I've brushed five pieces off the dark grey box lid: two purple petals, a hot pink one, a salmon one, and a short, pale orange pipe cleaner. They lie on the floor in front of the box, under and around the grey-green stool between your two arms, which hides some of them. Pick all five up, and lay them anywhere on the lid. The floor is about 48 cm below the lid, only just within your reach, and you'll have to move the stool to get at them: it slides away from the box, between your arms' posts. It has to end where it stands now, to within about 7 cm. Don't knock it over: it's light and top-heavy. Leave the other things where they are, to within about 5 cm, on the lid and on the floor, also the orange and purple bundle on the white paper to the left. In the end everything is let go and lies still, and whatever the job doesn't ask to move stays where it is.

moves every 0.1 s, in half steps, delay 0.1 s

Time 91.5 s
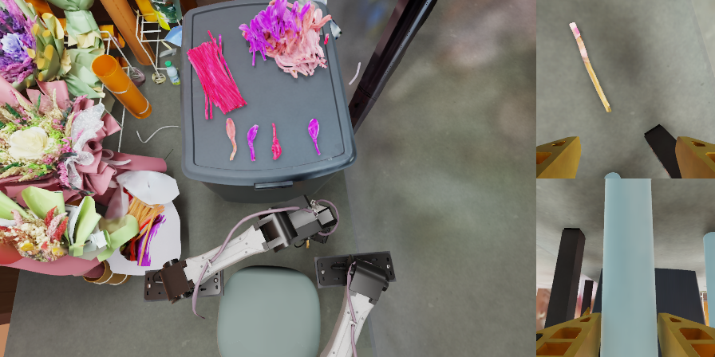C571 R521782192503564577400508497035 L543788289532594510588474461059

L450622469496506505500
L451616465498508506500
L453600466498506506500
L454586464498506506500
L457576465498506506500
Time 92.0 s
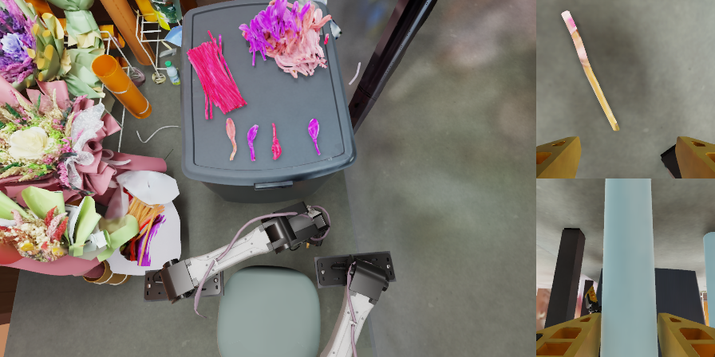C571 R521782192503564577400508497035 L541803288535593511587472460059

L459572468498506506500
L455570466499504508500
L453562466499504508500
L452560463498504510500
L454558462497506509500
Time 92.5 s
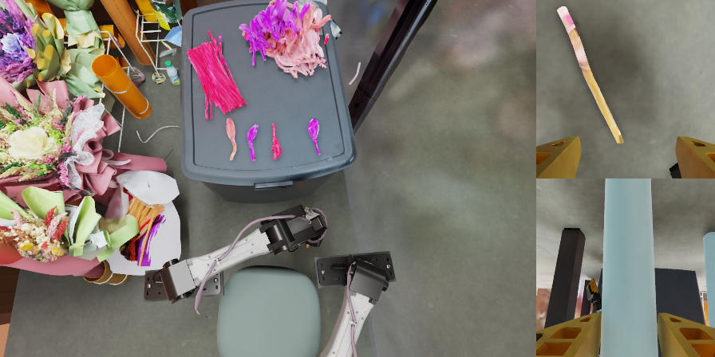C571 R521782192503564577400508497035 L541809288537592513587471460059

L456558463497506508500
L453558461497504508500
L451558459497504509500
L451558459497504509500
L454552462497504509500
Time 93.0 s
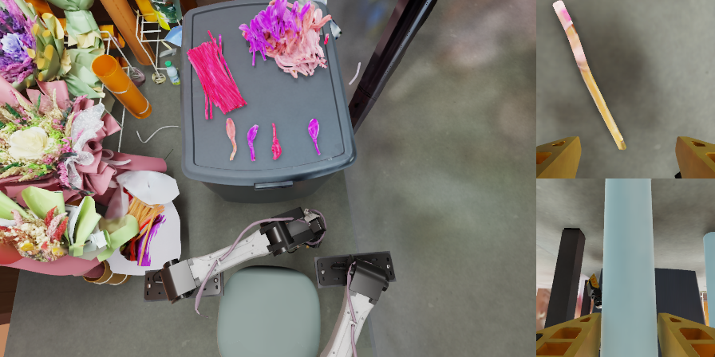C571 R521782192503564577400508497035 L541812287538592514586471459059

L454546464497504509500
L453542466497504509500
L453542466497504509500
L453542466497504509500
L453542466495504509500
L456538469494504511500
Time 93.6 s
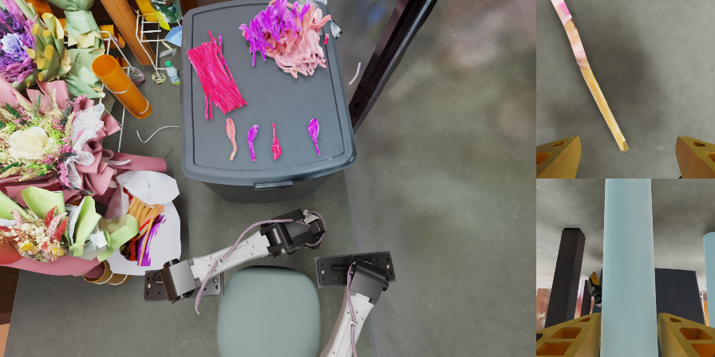C571 R521782192503564577400508497035 L539815285537592513586472458059

L472522479495502507500
L489506490
L498500495
L497500497
L497500497
L497500497
L497500497
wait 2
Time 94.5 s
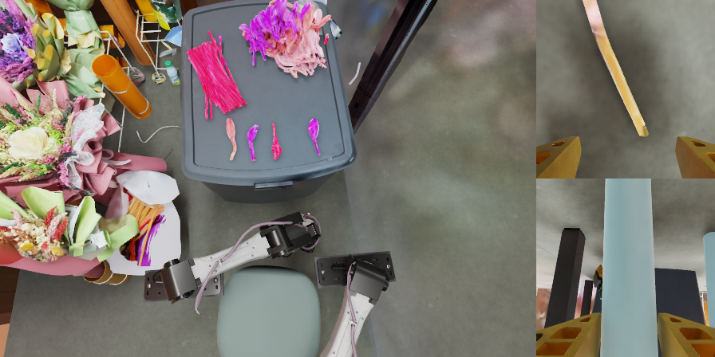C571 R521782192503564577400508497035 L536818283534593512587474458059

hold
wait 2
L507504498504504501500
L512510496506508502500
L520514497510512502500
L526518499511514500500
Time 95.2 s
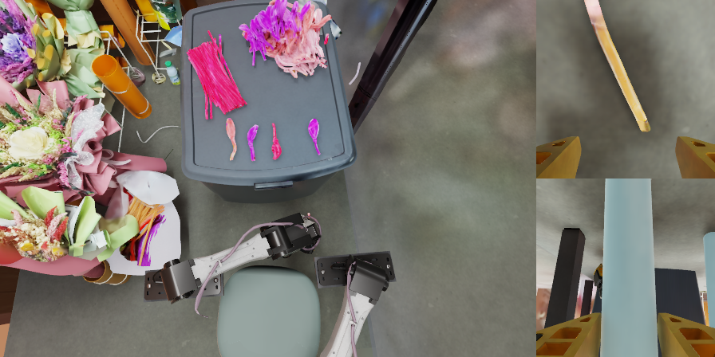C571 R521782192503564577400508497035 L537818282534594511586475455059

L519520501512512502500
L514522503514512503500
L513522505514510503500
L513520505515510501500
L511522506511506500500
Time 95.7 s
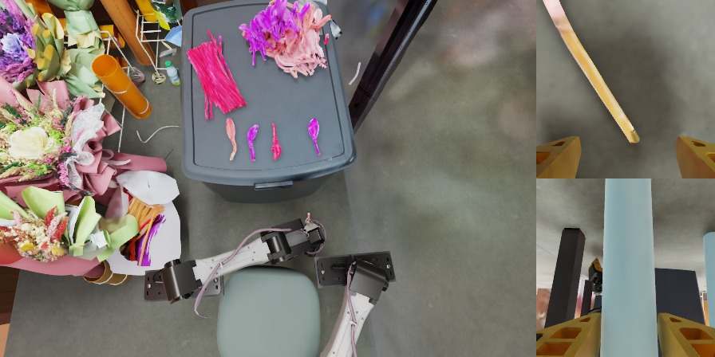C571 R521782192503564577400508497035 L540822280533593513582478447059

L507522509508502501500
L503518510506500500500
L503516510506500500500
L505516508506500500500
L505516508506500500500
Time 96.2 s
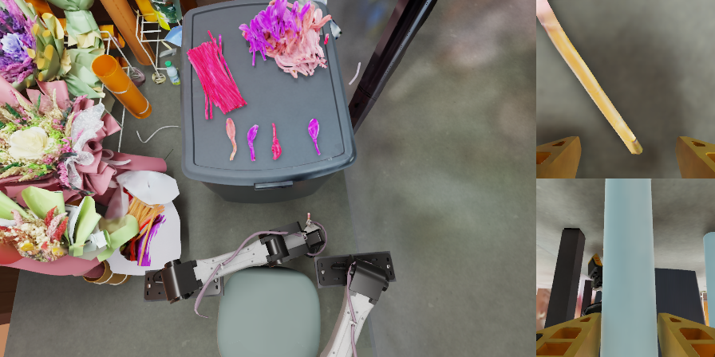C571 R521782192503564577400508497035 L540825280533593513581479445059

L504514508
L504514508
L504510508
L504508508
L498508506
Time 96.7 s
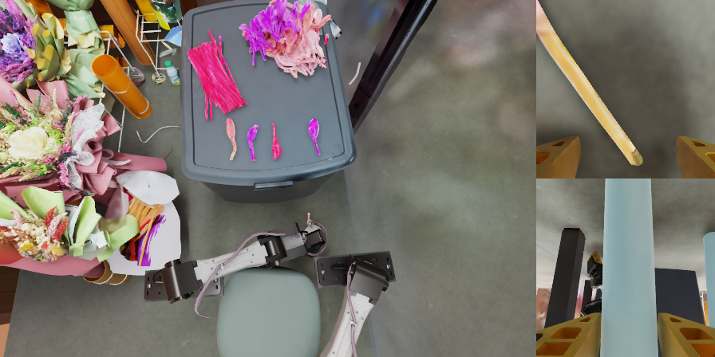C571 R521782192503564577400508497035 L541827281533593514581479445059

L498508506
L498508506
L498508506
L496508505
L492508504
L490508503
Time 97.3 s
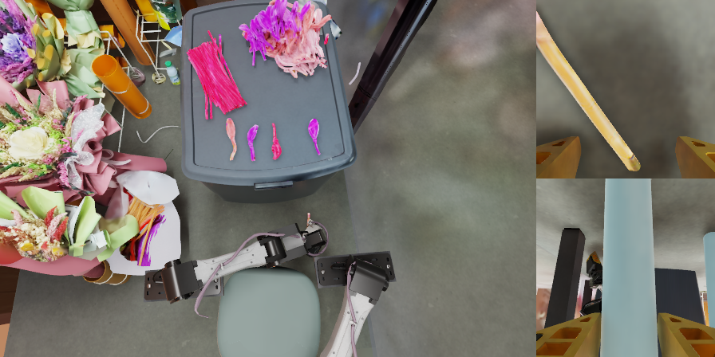C571 R521782192503564577400508497035 L542827281534593515581480445059

L491510501502498501460
L491512501500500500460
L495510502500500500476
L501506498498500499493
L499504497
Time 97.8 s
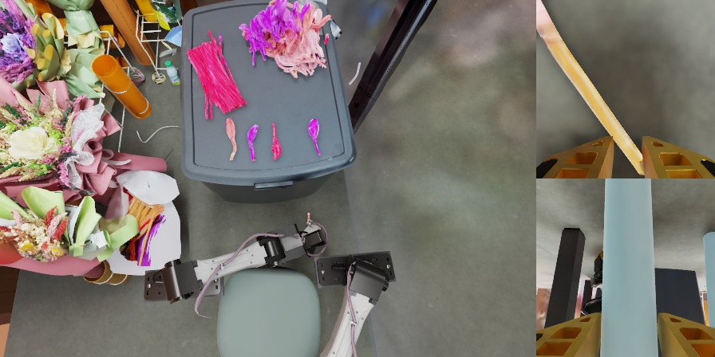C571 R521782192503564577400508497035 L541828282533593517581482445014

L495504496
L496504494
L496504494
L496504494
L495504496
L495504496
L495504496
L496504494
L496504494
L495504496
L495504496
L495504496
L496504494
L496504494
L495504496
L495504496
L495504496498500499486
L495504496498500499486
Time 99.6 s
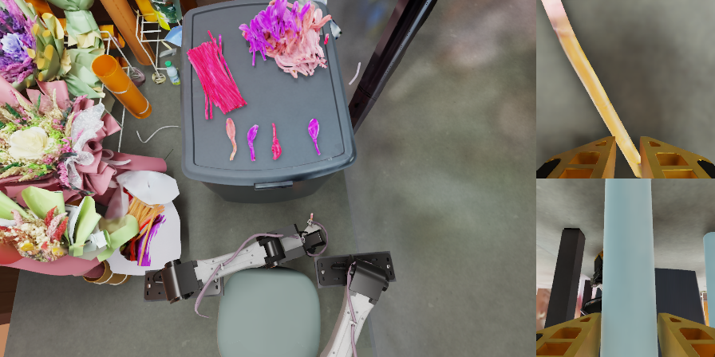C571 R521782192503564577400508497035 L541828282533593517581481445010

L495504496498500499491
L495504496498500499493
L495504496498500499493
L495504496498500499494
L495504496
L495504496
L496504494
L496504494
L495504496
L495504496
L495504496
L495504496
L493502495
L493500495
L491492495496502499494
L489484494494502498494
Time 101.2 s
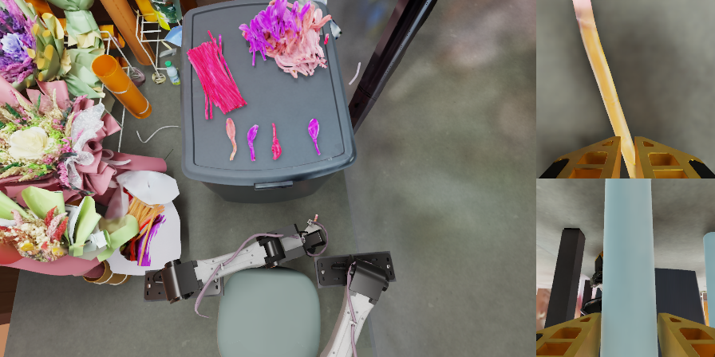C571 R521782192503564577400508497035 L541828282534592517581480444007

L489476494494504500494
L494468498493504502494
L502466507
L511464517
L520464522
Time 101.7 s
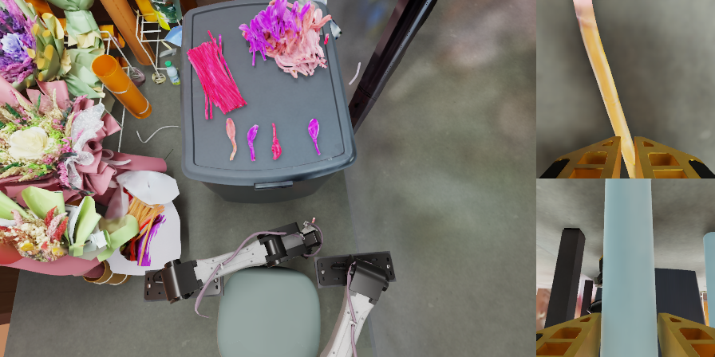C571 R521782192503564577400508497035 L537827278534593510580477444007

L523464525506500496494
L526464527508500496494
L526466527508498496494
L528466529508498496494
L528466529508498496494
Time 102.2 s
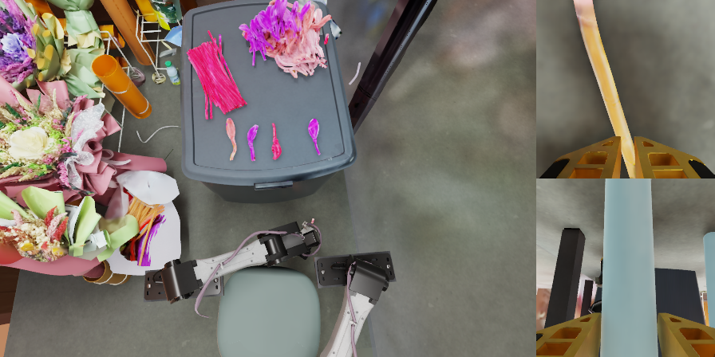C571 R521782192503564577400508497035 L535827277534594509580477444007

L532466529508498496494
L538466529508498495494
L540470525507500492494
L529478519507500494494
L510492512
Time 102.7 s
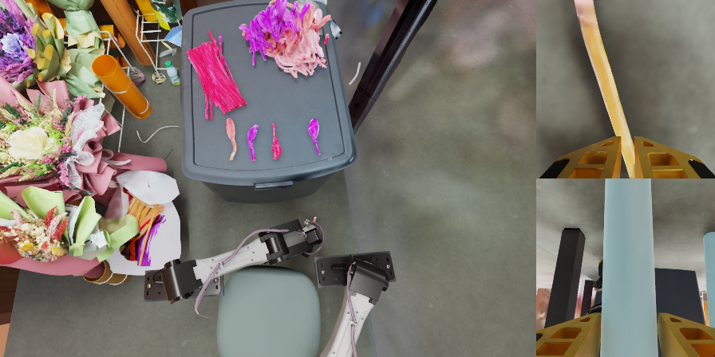C571 R521782192503564577400508497035 L539823280535593510579476444007

L500502504
L497504501
hold
hold
hold
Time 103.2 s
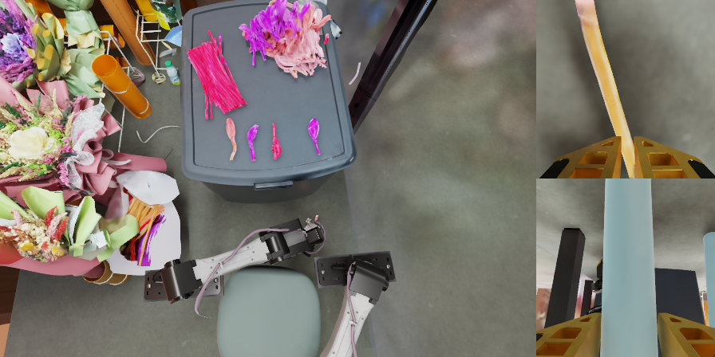C571 R521782192503564577400508497035 L540823281535593511579477444006

L498504499
L498504499
L498504499
L498504499
L498504499
hold
L496504499
L494504498
L492504497
L493504495
L493504495
L493504495
L493504495
L492504497
L492504497
L493504495
L495504496
L496502499
hold
